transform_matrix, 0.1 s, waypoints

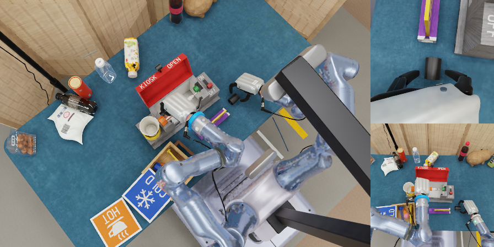R 350 -247 43, -5 42 -91, 99 10 0, 48, tips -1 68 131, 0 135 138, -11 89 83, -29 88 79, -49 93 78. L 438 26 235, 15 -1 -99, 99 -4 15, 21, tips 8 72 133, 10 118 139, 16 85 84, 33 86 78, 51 92 73. Camera 204 194 1292, 16 -15 -98, -66 -75 1
right matrix: -0.092 0.995 -0.045 0.350 0.901 0.102 0.421 -0.247 0.424 -0.002 -0.906 0.043; gripper: 0.048; thumb: -0.001 0.068 0.131; index: 0.000 0.135 0.138; middle: -0.011 0.089 0.083; ring: -0.029 0.088 0.079; little: -0.049 0.093 0.078
left matrix: 0.042 0.989 0.145 0.438 0.999 -0.041 -0.009 0.026 -0.003 0.145 -0.989 0.235; gripper: 0.021; thumb: 0.008 0.072 0.133; index: 0.010 0.118 0.139; middle: 0.016 0.085 0.084; ring: 0.033 0.086 0.078; little: 0.051 0.092 0.073

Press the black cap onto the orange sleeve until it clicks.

right matrix: -0.069 0.997 -0.035 0.350 0.903 0.077 0.422 -0.243 0.423 -0.003 -0.906 0.025; gripper: 0.055; ring: -0.029 0.088 0.080
left matrix: 0.044 0.989 0.140 0.438 0.999 -0.044 -0.005 0.027 0.001 0.140 -0.990 0.235; gripper: 0.000; index: 0.010 0.117 0.139
